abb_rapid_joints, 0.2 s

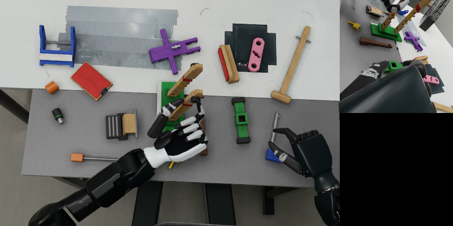R joints -26 -71 71 -30 -1 18 -49, 354 -217 127, 48 80 -37, 82 -25 52, 24, tips -12 73 196, -5 115 195, -15 81 136, -37 91 130, -58 103 126. L joints -24 20 -46 -7 -147 8 1, 415 -15 194, 86 -13 49, 1 -96 -26, 30, tips 17 57 192, 26 140 187, 33 95 136, 54 101 128, 77 112 122. Camera 129 26 1140, 26 1 -96, 3 -100 0
T_ROB_R: MoveAbsJ [-25.8,-70.8,71.5,-30.3,-0.9,17.7,-49.3], vmax, fine, tool0;
T_ROB_R: g_MoveTo 23.8;
T_ROB_R: Set_thumb [-11.5,72.7,196.2];
T_ROB_R: Set_index [-5.1,114.7,194.7];
T_ROB_R: Set_middle [-15.0,80.9,136.0];
T_ROB_R: Set_ring [-36.7,90.7,129.6];
T_ROB_R: Set_little [-57.8,103.0,125.8];
T_ROB_L: MoveAbsJ [-23.5,19.6,-46.2,-6.7,-146.5,7.9,0.9], vmax, fine, tool0;
T_ROB_L: g_MoveTo 29.6;
T_ROB_L: Set_thumb [17.2,56.8,192.2];
T_ROB_L: Set_index [26.4,139.5,187.5];
T_ROB_L: Set_middle [32.6,94.6,135.6];
T_ROB_L: Set_ring [54.4,101.1,127.6];
T_ROB_L: Set_little [76.6,111.8,121.9];

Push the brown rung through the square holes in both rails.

T_ROB_R: MoveAbsJ [-21.6,-66.1,65.0,-32.8,-19.9,26.0,-34.9], vmax, fine, tool0;
T_ROB_R: g_MoveTo 35.4;
T_ROB_R: Set_thumb [-11.2,70.8,196.5];
T_ROB_R: Set_index [-4.9,115.7,195.0];
T_ROB_L: MoveAbsJ [-18.0,22.0,-48.0,-12.3,-136.2,4.9,-1.4], vmax, fine, tool0;
T_ROB_L: g_MoveTo 36.8;
T_ROB_L: Set_thumb [17.3,57.6,192.5];
T_ROB_L: Set_index [26.5,139.1,187.4];
